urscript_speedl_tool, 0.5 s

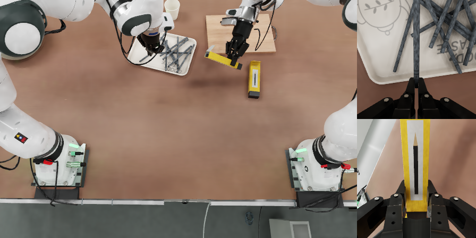R 219 914 605, -31 48 -82, -43 70 58, 30. L -136 928 670, -12 99 5, 86 12 -49, 7. Camera 1028, -1 94 35, 100 1 0

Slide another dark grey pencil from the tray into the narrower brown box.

speedl(in_tool([0.000, 0.000, 0.000, 0.00, 0.00, 0.00]), a=5) # right
rq_move(254) # right
speedl(in_tool([-0.009, 0.027, -0.096, 0.49, 0.09, 0.50]), a=5) # left
rq_move(255) # left
